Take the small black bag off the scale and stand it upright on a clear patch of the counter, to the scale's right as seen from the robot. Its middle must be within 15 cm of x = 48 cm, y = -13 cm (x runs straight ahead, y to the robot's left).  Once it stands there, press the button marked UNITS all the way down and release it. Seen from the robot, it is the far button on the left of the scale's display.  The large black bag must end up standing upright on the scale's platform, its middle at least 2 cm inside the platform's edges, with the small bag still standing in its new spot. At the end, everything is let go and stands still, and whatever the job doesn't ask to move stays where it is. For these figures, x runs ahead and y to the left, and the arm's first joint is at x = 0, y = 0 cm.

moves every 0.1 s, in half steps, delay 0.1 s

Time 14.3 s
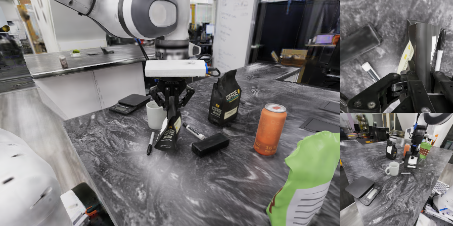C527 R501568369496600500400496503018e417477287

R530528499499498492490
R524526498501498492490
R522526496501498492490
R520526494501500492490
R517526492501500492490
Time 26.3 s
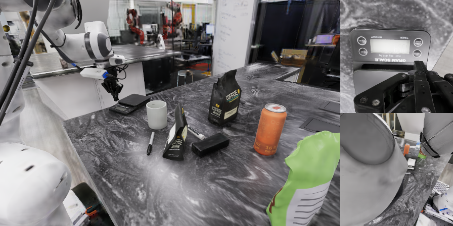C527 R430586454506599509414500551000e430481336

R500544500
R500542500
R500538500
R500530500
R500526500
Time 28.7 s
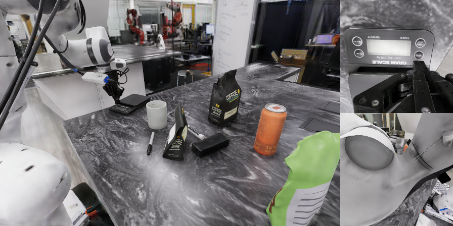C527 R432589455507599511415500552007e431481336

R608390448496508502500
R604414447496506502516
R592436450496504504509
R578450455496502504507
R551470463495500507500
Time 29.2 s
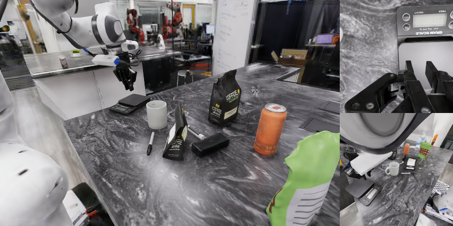C527 R452571449510599512419501558024e429477326

R549470466495500507510
R553468465495500507510
R563460464497500506507
R551466469497498506500
R553464467497498508509
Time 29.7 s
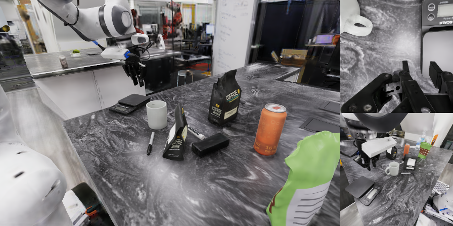C527 R466563444512599511421502561034e429476322

R555462467497500508509
R563458466497500508509
R550466472497500508500
R550464472497500508509
R554464471499500508509
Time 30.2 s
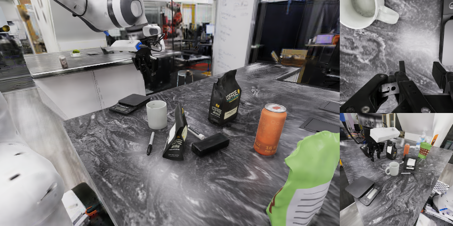C527 R477557440512599511423502564044e430476320

R561458468499500506506
R550466474499498508500
R550466474497498508509
R554466473497498508509
R562460470499500508509
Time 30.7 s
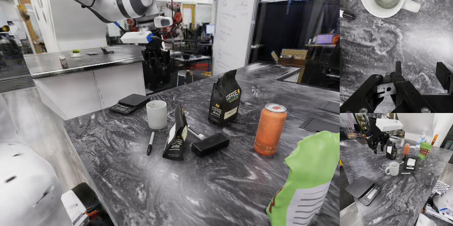C527 R490549435513598511425502566061e431476319

R550470477499498508500
R554470477499498508509
R556472477499498508509
R566470476499500508509
R555478483499498508500
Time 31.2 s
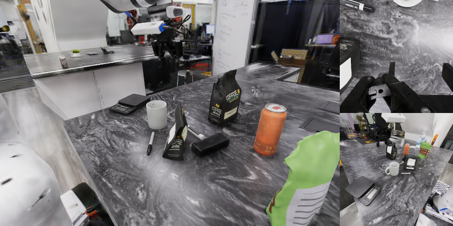C527 R502542430515598512427503569070e432476318

R559480485499498510509
R563482486499498510509
R575480483499498510507
R559486489499498510500
R563488488499498510510
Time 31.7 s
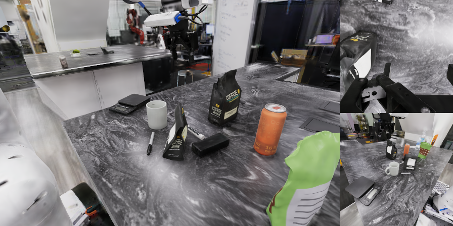C527 R516536425516598512430503571080e436476320

R567490488499498508510
R577488483499498508507
R561492489499496508500
R565494486499496510500
R569496488499498510500
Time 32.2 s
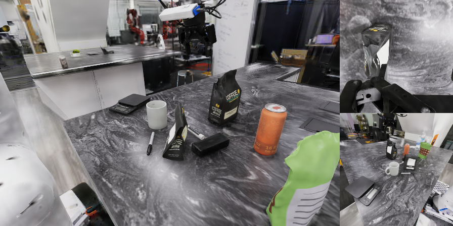C527 R529532420516598511432503573089e440477322

R579494485501498510500
R561500491501498508500
R558502493501496508500
R548506496499496510500
R546506496499494510500
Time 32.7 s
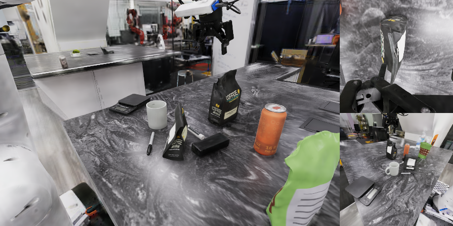C527 R542530416517598511434503575089e446479325

R542506498501494510500
R532508501501494508500
R524508502501494508500
R518510502501492508500
R516510503501492510500
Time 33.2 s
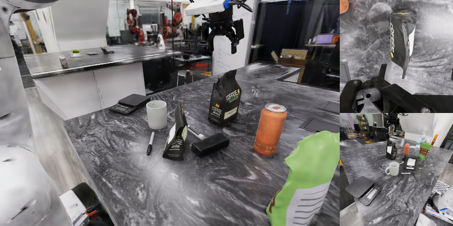C527 R548530414517598511435503576089e449481327

R518510500499492510500
R518510500499492510500
R518510502501492508500
R514512505501492508500
R508512505501494508500
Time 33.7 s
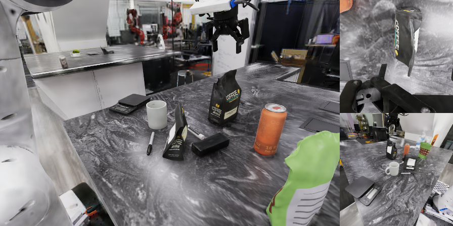C527 R551529413517598511435503576089e451482328

R505512506501494508500
R501512506501492508500
R499512506501492508500
R499512506501492508500
R499512506501494508500
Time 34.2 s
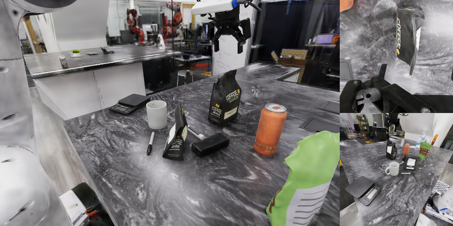C527 R552530413517598511435503576089e452482328

R500510504501494508500
R502506504501496506500
hold
hold
hold
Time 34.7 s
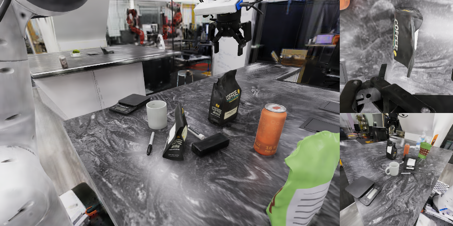C527 R553531414512599512432500574089e454483329

hold
hold
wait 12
R498530500
R500556500500502500500
R504584502500502498481
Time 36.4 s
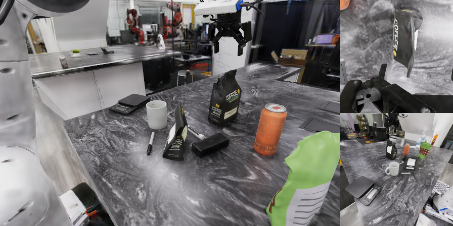C527 R552532414512599511432500574089e454483329

R508596505502504498481
R507578505502504496484
R507572505502504496483
R507568507504502496489
R509560507504504496490
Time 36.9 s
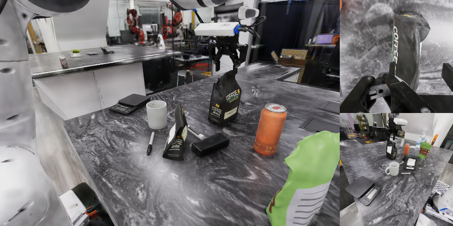C527 R553547414510599510432500574064e454483329

R509554507504504496500
R509536507504502496500
R509520509504502496500
R509508509504502496460
R509502509504502496460
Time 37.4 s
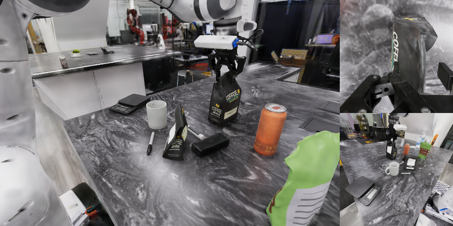C527 R553555414510599510432500574056e454483329

R509500509504502496460
R509502509504502496460
R507502507502502496465
R505502506502502498474
R502502502500502498484
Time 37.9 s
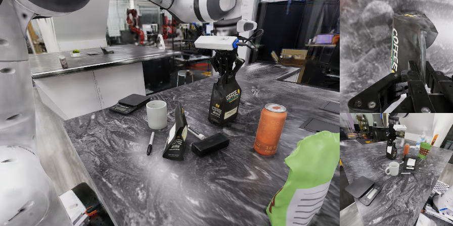C527 R554555415512599511433500574014e454483329

R502502500500502498489
R502502500500502498490
R502502500500502498490
hold
hold
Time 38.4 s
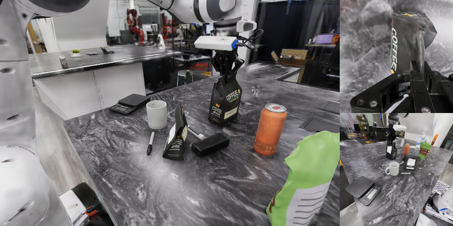C527 R554555415513598512434499575010e454483330

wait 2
R500488496
R500476496
R500454496
R500434496
R500418496
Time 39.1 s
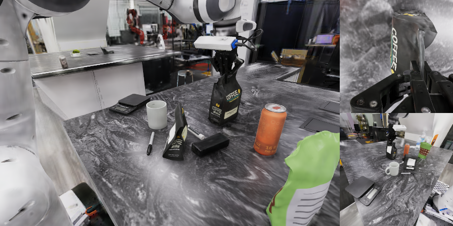C527 R554554416513598512434500575010e454483329

R497410494
R497426494
R497446494
R497462494
R497472494
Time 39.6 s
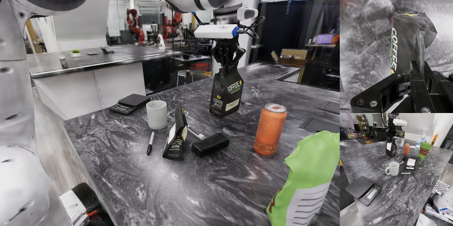C527 R554546416514598513434500575010e453483329

R497472494
R499474494
R502482496
R502492498
hold
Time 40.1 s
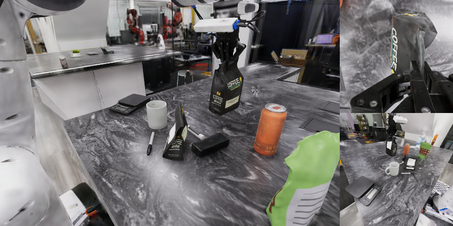C527 R553542415513598512434500575010e453483329

R504506500
R504508502
R504506502
R504502502
hold
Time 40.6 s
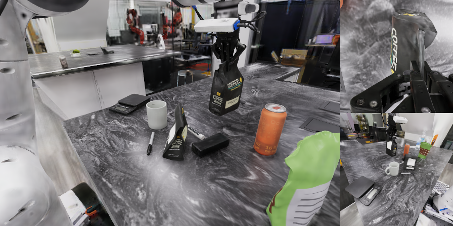C527 R554543415513599511434500575010e454483329

hold
hold
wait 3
R471500513
R444500525500498500491
R446500525
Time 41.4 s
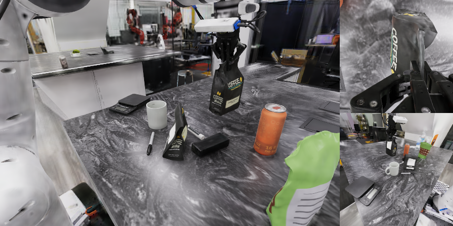C527 R553543416513599511434500575010e454483330

R426500529500496500491
R416498526500494500491
R404498527500492500491
R394498529500492500491
R392498530500492498491
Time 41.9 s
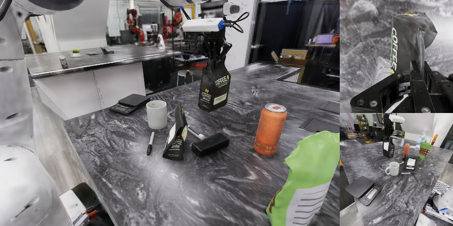C527 R542542424512599512430500572010e451482330

R392500528500492498491
R421502515500494498491
R423502515500494498491
R423502517502494498491
R412502524502492498491
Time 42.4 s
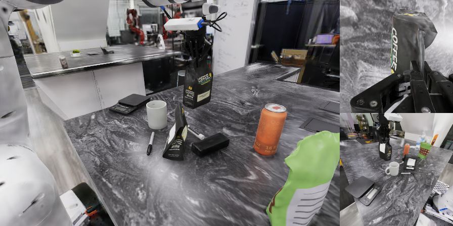C527 R527542431510599512426500568010e445480329

R427502516502494498491
R423502519502494496491
R422502521502494496491
R412502528502492496491
R430502520504494498491
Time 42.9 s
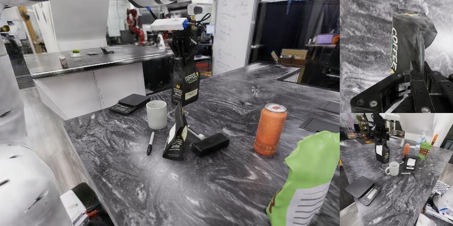C527 R513542437510599512423500564010e442479328

R428502520504494498491
R426502521504494496491
R416502527504494496491
R432502520504496496491
R428502522504494498491
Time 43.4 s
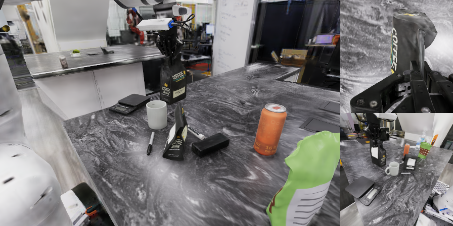C527 R500541444509599513420500560010e439479329

R426500523502494498491
R418500529502492498491
R433500520502494496491
R430500522502494496491
R428500526502494498491
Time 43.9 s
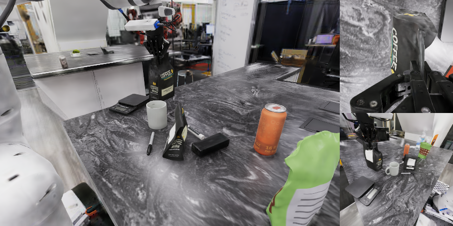C527 R486541450508599513416500555010e437479329

R418500531502492498491
R436500524502494498491
R434498528502494498491
R431498534502494498491
R421498541502494498491
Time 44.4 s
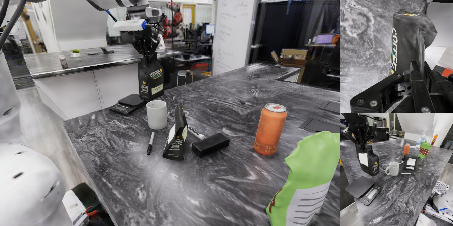C527 R474541454508599514414500551010e435479330

R437500536
R433502538502494500491
R433502538502494500491
R433502540500492500491
R433508540
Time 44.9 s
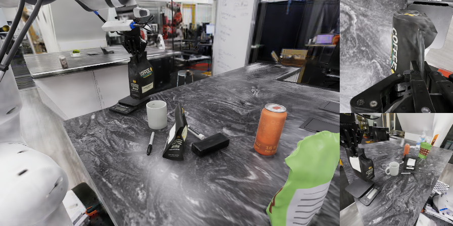C527 R461541460508599515412500547010e433480333

R441512535
R450514528
R462512521
R473516514
R481518510
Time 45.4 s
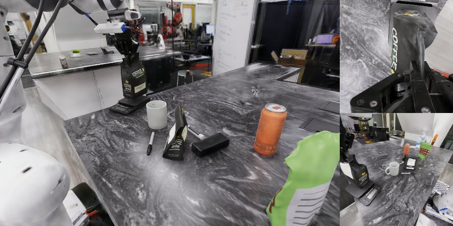C527 R452543466508599515411500545010e433481336

R485520507
R487520507
R487516507
R489518507
R491520507
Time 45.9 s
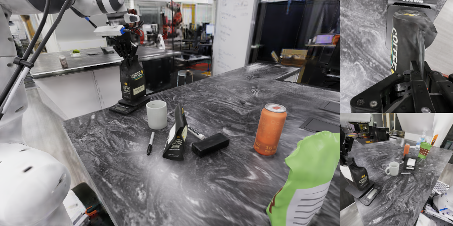C527 R450546466507599514411500545010e433482338

R491518507
R492516505
R492512503
R492508501
R490508501
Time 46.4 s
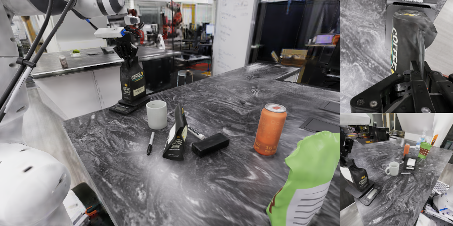C527 R450547467507599513411500545010e434482339

R492508501
R492506499
R496504496
R497502492
R497502492
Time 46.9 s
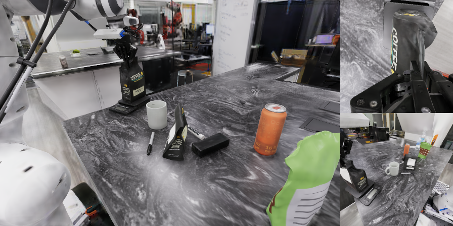C527 R449548468508599515411500545010e433482338

R499502492
R499502494
R500502496
hold
hold
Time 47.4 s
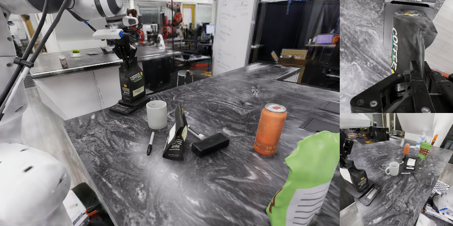C527 R449548467508598515411500545010e433482338

hold
R500502498500500500540
R500502498500500500540
R500502498500500500538
R500500500500500502529
R502498502500500502520
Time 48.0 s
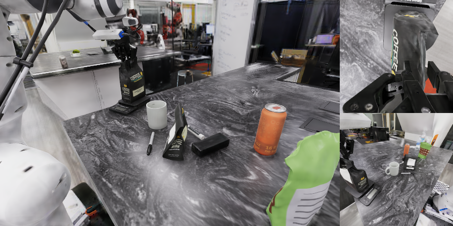C527 R449549467508599515411501545034e433482337

R502498502500500502511
hold
hold
hold
R498498502
R498498502
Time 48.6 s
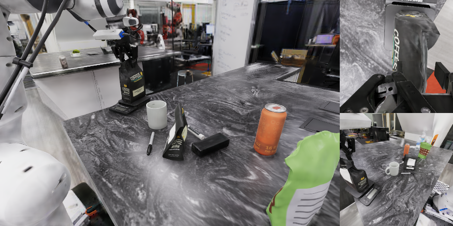C527 R449549467508599515411500546049e433481337

hold
hold
hold
R498466498500500500519
R495436492500498500519
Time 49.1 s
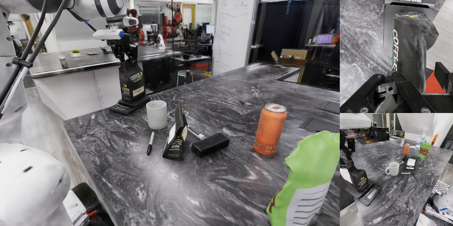C527 R449548467508599515411500546051e433481337

R492410477500498500537
R489398461498498500528
R488410451496498498519
R489430445496498498510
R492462459
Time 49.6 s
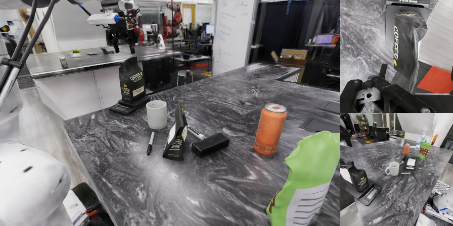C527 R448532463508598517411499547089e431480333

R498486472494498501500
R500504482494498501500
R503512488494498501500
R503512488494496501500
R503512488494496501500
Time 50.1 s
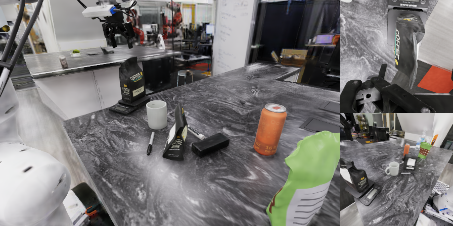C527 R447528460508598517412499547089e430479330

R501508492
R501506494
hold
hold
hold
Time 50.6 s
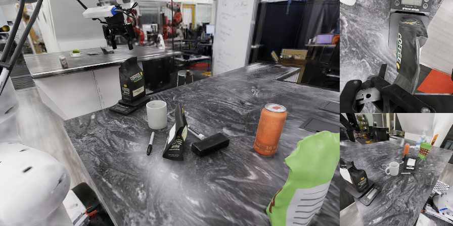C527 R447529459508599515411500545089e430479330

hold
hold
hold
hold
hold
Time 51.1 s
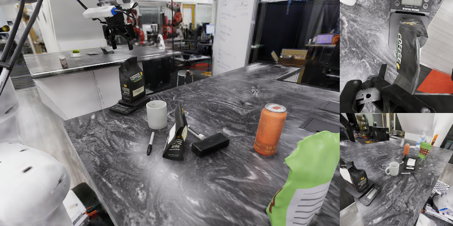C527 R447529459508599515411500545089e430479330

hold
hold
hold
hold
hold
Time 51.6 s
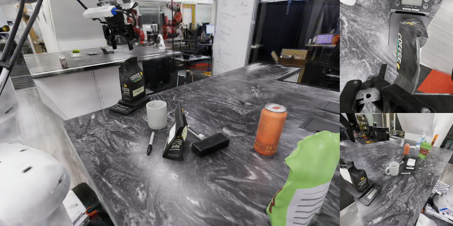C527 R447529459508599515411500545089e430479330

hold
hold
hold
hold
hold
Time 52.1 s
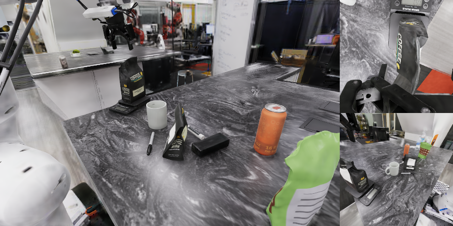C527 R447529459508599515411500545089e430479330

done
